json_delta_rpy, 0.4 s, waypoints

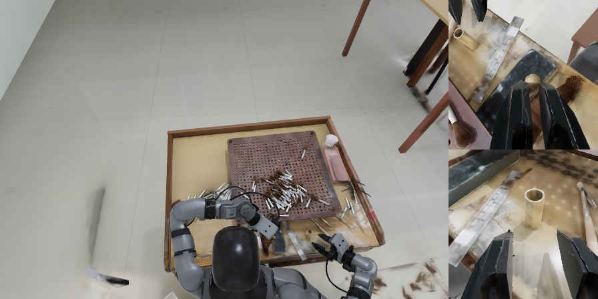R 164 -299 28, 63 65 -43, 72 -70 -1, 36. L 164 -124 81, -33 -64 -70, -73 64 -24, 9. Camera -111 25 1011, 57 2 -82, 1 -100 -2

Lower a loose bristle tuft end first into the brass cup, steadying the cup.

{"right": {"position": {"x": 2.0, "y": 1.5, "z": 3.5}, "rotation": {"roll": 0.3, "pitch": -1.0, "yaw": 0.0}}, "left": {"position": {"x": 1.4, "y": -24.8, "z": 2.5}, "rotation": {"roll": -6.3, "pitch": 8.7, "yaw": 15.9}, "grip": 0.07}}
